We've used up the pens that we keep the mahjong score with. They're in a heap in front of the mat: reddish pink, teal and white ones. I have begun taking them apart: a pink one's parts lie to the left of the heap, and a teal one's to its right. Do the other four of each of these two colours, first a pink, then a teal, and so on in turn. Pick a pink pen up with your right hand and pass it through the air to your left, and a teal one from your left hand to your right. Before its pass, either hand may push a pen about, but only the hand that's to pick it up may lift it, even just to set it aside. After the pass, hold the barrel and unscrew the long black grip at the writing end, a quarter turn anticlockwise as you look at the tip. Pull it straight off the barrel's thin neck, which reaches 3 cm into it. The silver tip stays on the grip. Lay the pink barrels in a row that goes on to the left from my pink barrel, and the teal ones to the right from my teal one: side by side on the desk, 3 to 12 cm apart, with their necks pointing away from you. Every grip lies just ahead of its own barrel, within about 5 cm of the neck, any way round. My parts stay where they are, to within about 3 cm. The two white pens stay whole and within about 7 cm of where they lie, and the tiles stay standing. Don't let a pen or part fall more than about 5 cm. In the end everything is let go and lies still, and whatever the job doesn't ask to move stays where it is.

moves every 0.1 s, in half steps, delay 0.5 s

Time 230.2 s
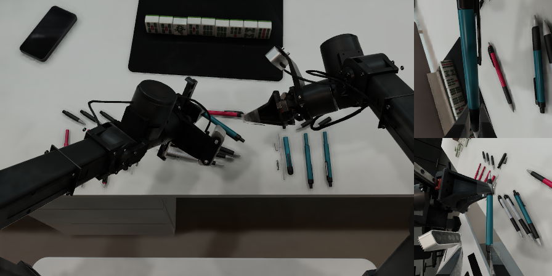C568 R519673328412546493540583539029 L500684337557560557464580451010

R494510506 L512472500523502488491
R494508506 L511474502519500491491
R499506506 L507478504513498494491
R501506505 L503482506508498495491
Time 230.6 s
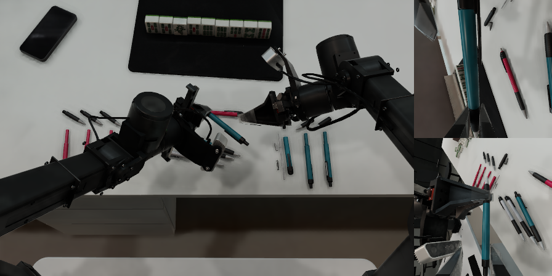C568 R518674328411546493540583539029 L502682337560553560467585459010

R503506506 L499486506506498497491
R503506506 L499488506505498496491
R503504506 L499486506505498496491
R501504505 L500486507505498496491
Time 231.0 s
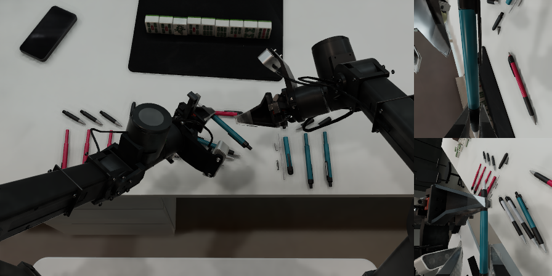C568 R517674327411546493540583539029 L504680336563545563469589467010

R501502503 L500490504
L498494503
hold
hold
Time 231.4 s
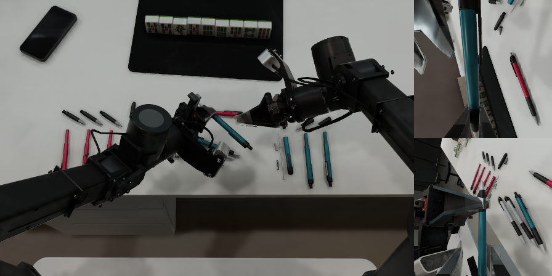C568 R517675328412547493541582539029 L504680336563544563469590468010

hold
hold
R475510495500498500495
R454518491500498500495
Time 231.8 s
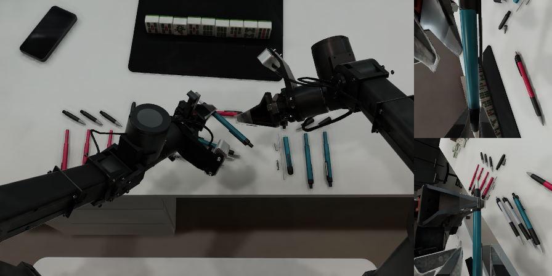C568 R517675328412547494541582540029 L504679336564542564471591469010

R460514493
R477510500500500500494
R485508503500502500495
R492508502500502500478
R496506500498500499480
R496500500500500500490
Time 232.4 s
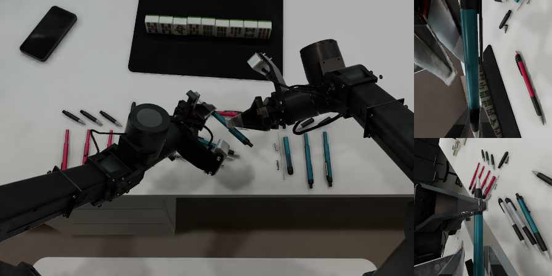C568 R511677326412547492541582541025 L504679336564542565471591469010

R498500499499500502490
R497500501500498500491
L502502501500500500514
L503500499500500500513
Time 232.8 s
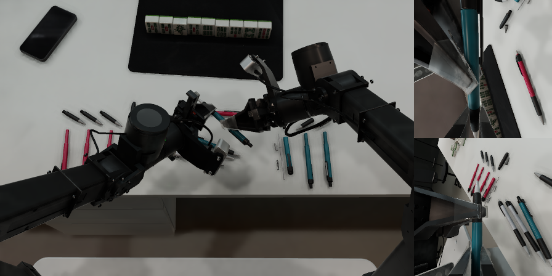C568 R510678327412548494542581540011 L503678336563542565471591469010

L501500498500500500510
hold
hold
hold
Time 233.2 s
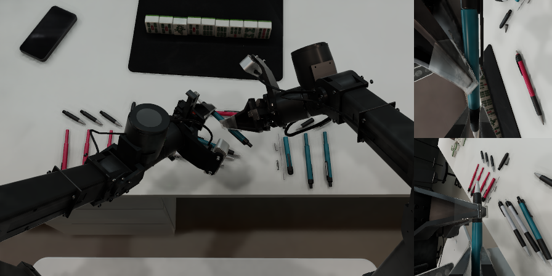C568 R509678327412548493542581540011 L503678337563542565471591469016

hold
R503502499512496503491 L503500499502514501512
R507504500525492505491 L505498499506530501512
R511504502533490508491 L509496496508540502507
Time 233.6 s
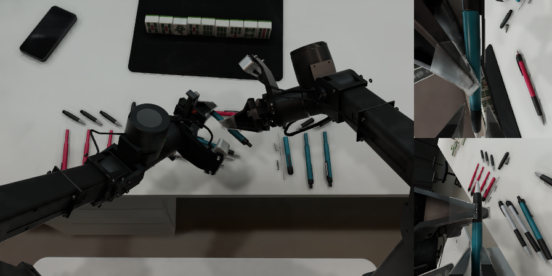C568 R509678327413548493542582540011 L503678337563542565471591469021

R510498503539488509491 L513492494508544502500
R510498503541486510491 L513492489507544504500
R510500503542486508491 L513498487503544506500
R511500502542486508491 L511502485501544510500
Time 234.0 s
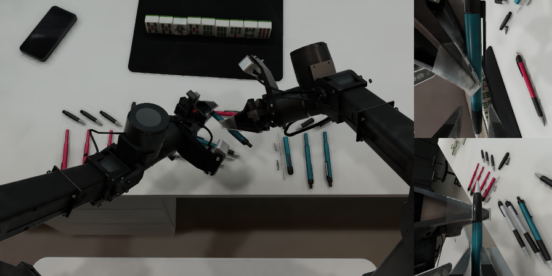C568 R510680327412548494540579545011 L504678336568542561469591472032

R509498501542486508491 L509502484499544509500
R509498501541486510491 L508502482498544511500
R510500503541486510490 L508504479497544512500
R510500503542486508490 L507504476495542513500
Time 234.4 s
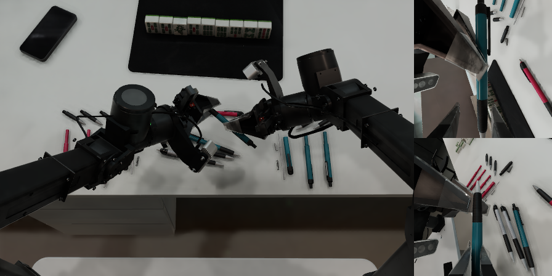C568 R512681327411545498532567567011 L505676336581541542461591486033

R511500502542486508490 L505506475493540512500
R512500500542486508490 L505504475492540514500
R511498502541486510490 L505504475492538514500
R509498501541486510490 L506504471489538515500
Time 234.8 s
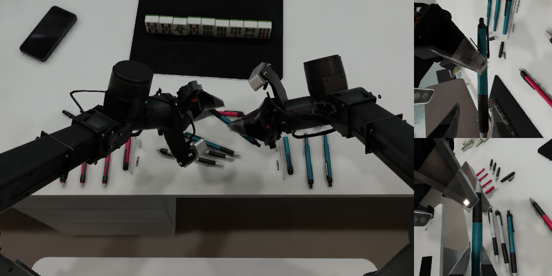C568 R514682327409542500524552582011 L507675335586545523454589496033

R509500501542486508490 L504506470486536515500
R507500500526490506490 L500504472488524509500
R503498499514494504490 L498504476492512502500
L500500484494506499500
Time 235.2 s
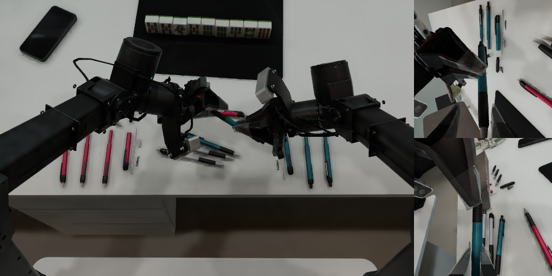C568 R516683328407538502515532594011 L509675334585553503447585505033

L502498489495504497500
L502498489495504497500
L502498489495504497500
L500498493
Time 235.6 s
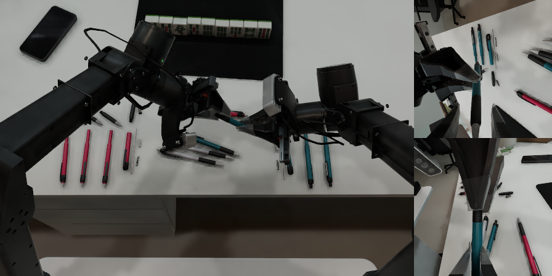C568 R517683328406534503508514599011 L509676331580559489442581509033

L500498496
hold
hold
hold
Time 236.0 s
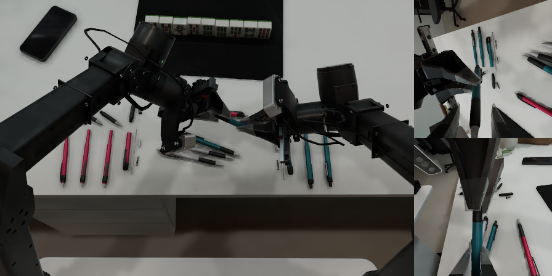C568 R517683328406534503508514599011 L509676330580558488442581509033

L497500501499500497482
L493500500500500496482
L495500501499500497474
L497498501501500498483
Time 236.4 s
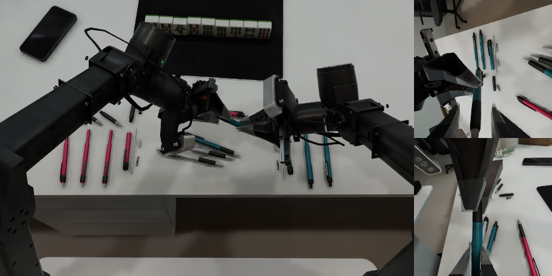C568 R517683328406533502507514599011 L509676330580558487443582509033

L497498501502498501490
L497500501502498501490
L499500502502498501491
L499500502462472505490
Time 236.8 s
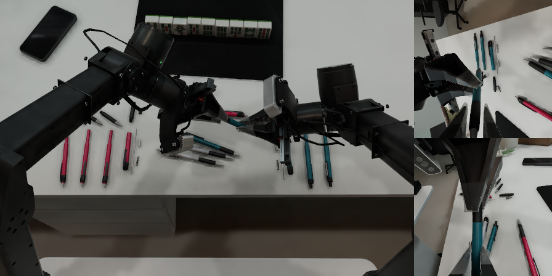C568 R517683328406533502507514599011 L509676329581556486444583508010

L497500501423448513490
L499500502399432517490
L499500502392426518490
L499500502389424518490
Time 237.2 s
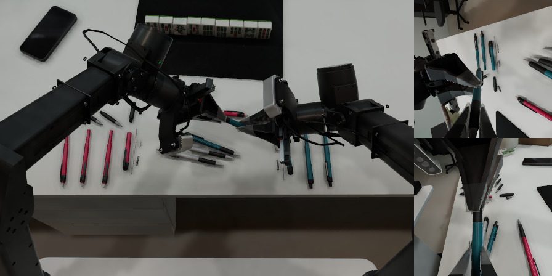C568 R517683328406533502507514599011 L509676329582556486445583508010

L499500502389424518490
L497502501389426518490
L497502501389426518490
L485492503427452513490
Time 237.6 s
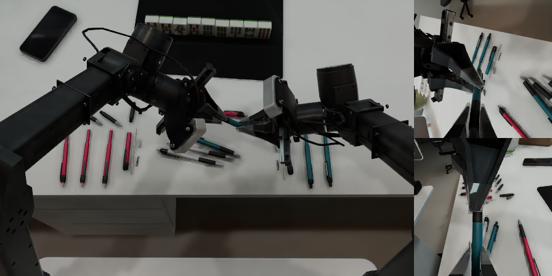C568 R517683328406533502507514599011 L509675329582556486446566448010

L474484505466478506490
L459476506489494503490
L450468506
L464478502
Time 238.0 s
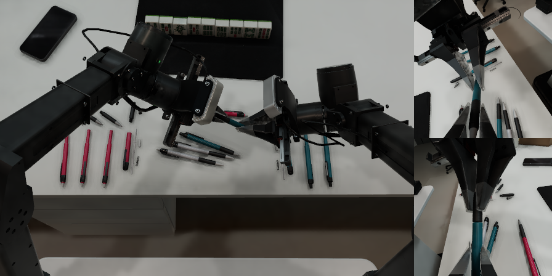C568 R517683328406533502507514599011 L509675330582555487478509403010

L485490498
L500496496
L504494498
L504494498
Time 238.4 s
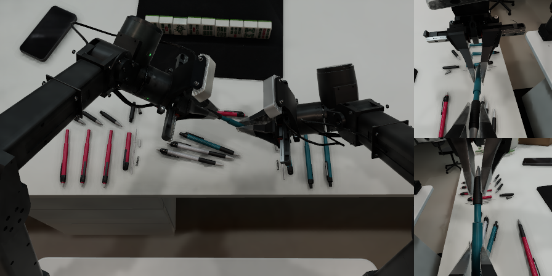C568 R517683328406533502508514599011 L501671332582556487489492401010

L503496499
L500496500
hold
hold
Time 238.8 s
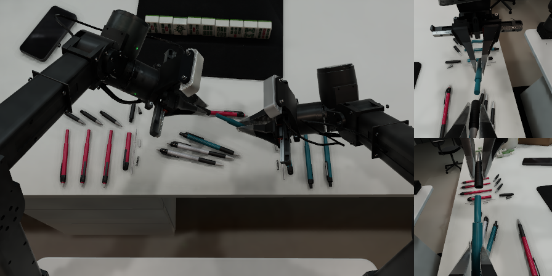C568 R517683328406533502508514599011 L500671332581556486489492401010

hold
hold
R520508498492512490490 L513506501502496501490
R539514497486522480490 L527510505502492501490
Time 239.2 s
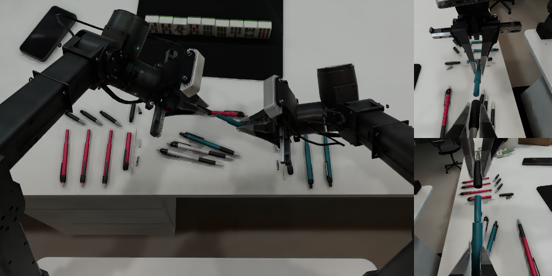C568 R517683328406533502508514599011 L500670331582556486488493401010

R552520498481532473491 L537516508502490501490
R557524498481534473490 L535520511501486503490
R556526496480536474491 L534520513502486504490
R554524495480536474490 L536520514502486504490
R555524497482536475491 L535518516503486502490
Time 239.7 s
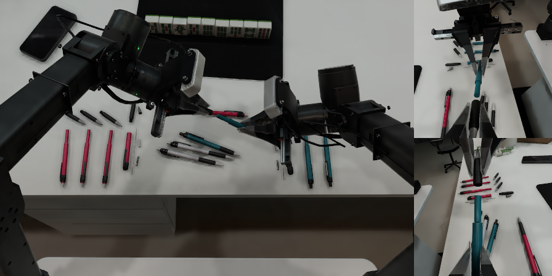C568 R519683327408538506513517598011 L503670331582555487489494401010

R557524498484538476490 L533522515501486503490
R558524497485538477490 L535524516501486503490
R558522497485540477491 L536524514501486503490
R557522498487540479490 L536524514501484503490
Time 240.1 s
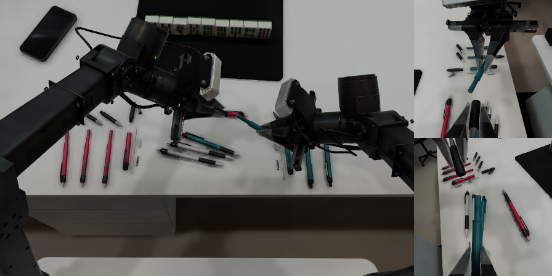C568 R530686327418553520537523590011 L510672332583555492494495400010

R559524498487542479491 L535524516501484503490
R559524498488542481490 L534524518501484503490
R559522498490544482491 L534524518501484503490
R559522498492544482490 L535524516501484503490
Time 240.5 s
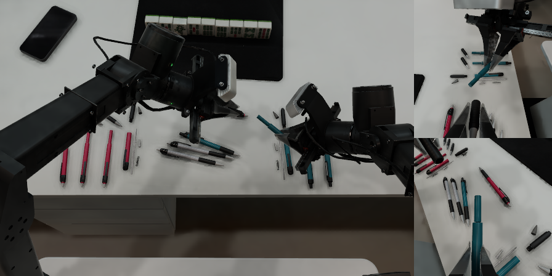C568 R541690326434567534562523575011 L517675333583555498501495400010

R561520499495544481491 L538524515502486501490
R560518500497544482490 L537522517503486502490
R562516502498546483490 L537520517503484502490
R562518502500546484491 L535516519504484500490
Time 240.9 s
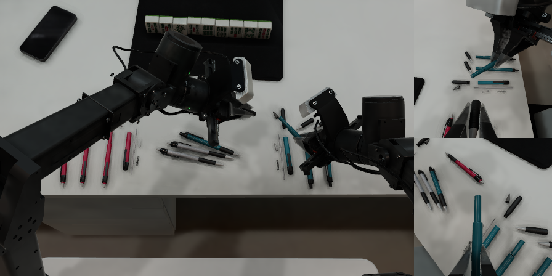C568 R550693325449575542578520559011 L523677334583555503507495400010

R562518502502546485491 L537516520503484499490
R561518503505546484490 L537516520503484499490
R559518502506546485490 L537516520503484499490
R562530502505536487490 L534514518503484499490
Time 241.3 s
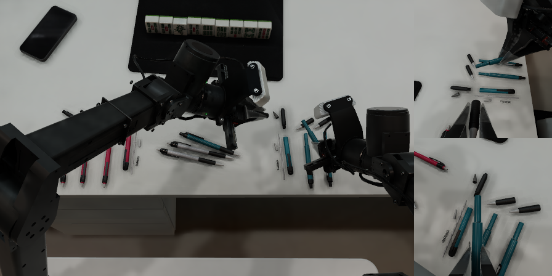C568 R559697324469581550592513536011 L530681335582556508512496401010

R564542501505524491490 L531514518504486500490
R556540503506514494491 L525510517504488500490
R531530507506506494490 L528512516503486499490
R511526509505500496490 L531514518503484499490
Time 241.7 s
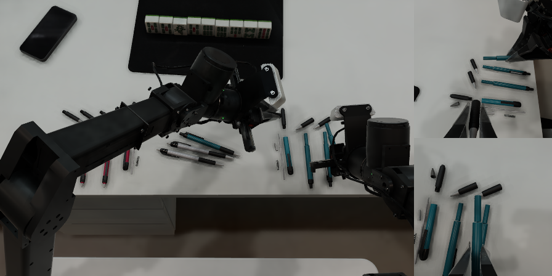C568 R570701322492583556600504509011 L537684336582555514519496402010

R505520508 L537516517504484498490
R504514505 L537514517504484498490
R504504505504502498514 L535512519504484498490
R505502503502502497514 L537512520504484498490
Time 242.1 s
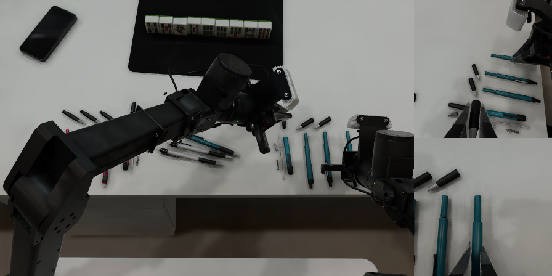C568 R578708322499582557600501499011 L541685337581555517523497403010

R509478484497502498511 L531512518504484498490
R514456464490502497500 L528512516503486499490
R517444452486500496500 L525510517503486499490
R523452441476500497500 L527510518505486499490
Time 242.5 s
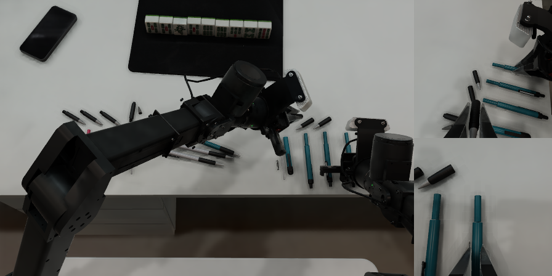C568 R578711322499582557600501500012 L548688338581555522529497404010

R526458436469500498500 L529514517504486498490
R527462439467500497500 L529512517504486498490
R527462439467498497500 L545518522505480496490
R527460439469498498500 L561524527505476496490
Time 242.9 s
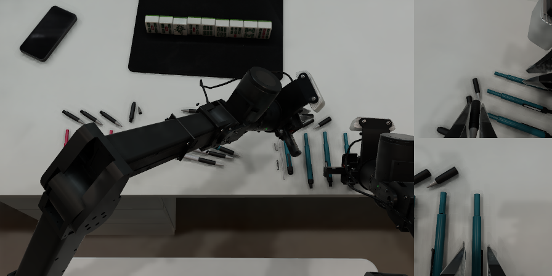C568 R579704318500584555600501500023 L554690339580554527534497406010

R524460440469498498500 L569532524505474496490
R516476456478498498500 L544522519504480498490
R508492475487478490500 L535524523502482497490
R504502489494462487500 L534524529502482497490
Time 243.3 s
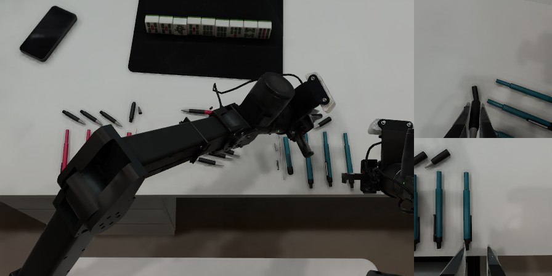C568 R584695308500592539600501499023 L560693341578553532539498408010

R504500498497458485500 L533530526503484499490
R505500499499464486500 L527530518502486501490
R505500499498470487500 L523522516503488499490
R505502499499474490500 L518516517503488499490
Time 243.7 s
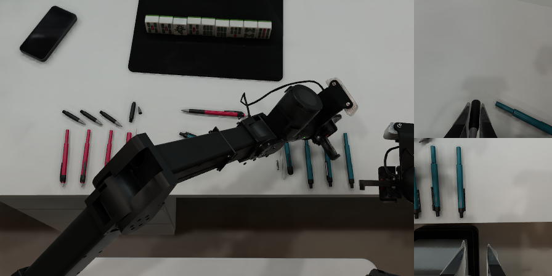C568 R587689301499596527600500502023 L571698342577551539546498411010

R505502499500484493500 L508510514501490498490
R505502499500474488500 L501512510501492498490
R505502499499460486500 L498514508503492499490
R505502499498450483500 L499516509503494499490
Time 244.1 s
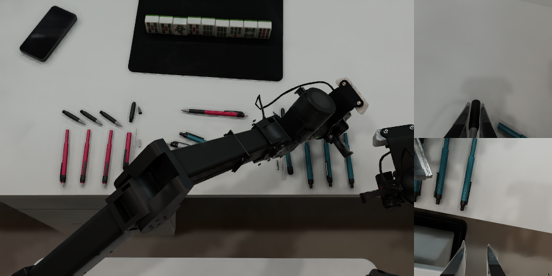C568 R587689301499596527597494525023 L577702345575550543551499414010

R506502497498448480500 L499518509503494499490
R505502499498466487500 L499518509503494499490
R505502499498484492500 L498512511504492498490
R504502498498496496500 L498504511504492498514
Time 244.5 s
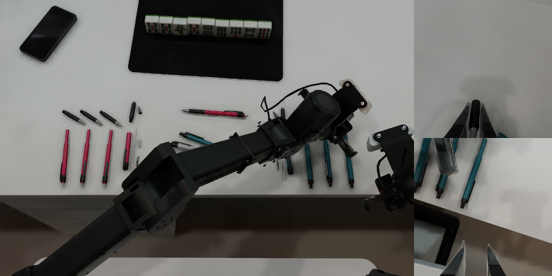C568 R587689301499596527590489541023 L578705346574550544552498414010

R504502498 L498500511504494498511
R504502498 L497502510503494499509
R505502499 L498504508503494499500
R504502498 L497504510503492499500
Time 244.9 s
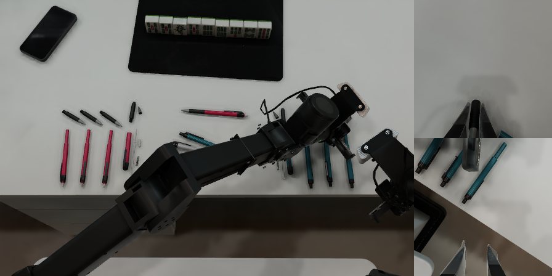C568 R587689301499596527578484560023 L578708346574551544552498415010

L498504508
L498504503
hold
hold
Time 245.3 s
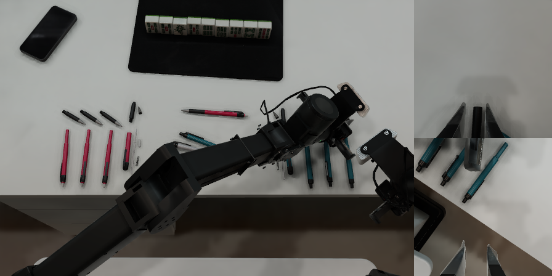C568 R587689301500596526578484561023 L578707346574550545553499415020

hold
L485474494498500499500
L472448488497500498500
L468424488496502495500
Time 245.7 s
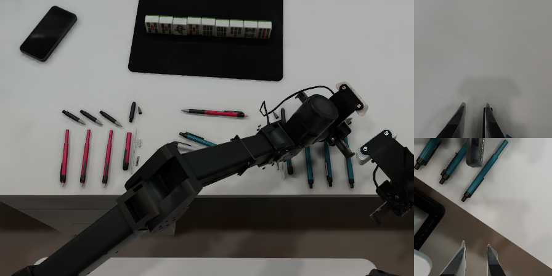C568 R588689300500597526578483561023 L578708347573550547554499416020

L455422494492502490500
L439442494485502489500
L432454493483502490500
L434452494482502487500
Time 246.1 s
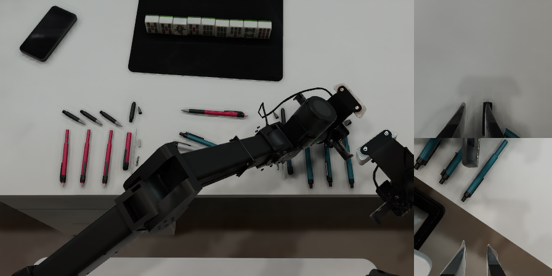C568 R588689300500596526578483561023 L575705345572551546555498416020

L435448492482502487500
L437450489482504487500
R474500513498494499500 L434454489481504489500
R449502528498488499500 L433460491481504489500
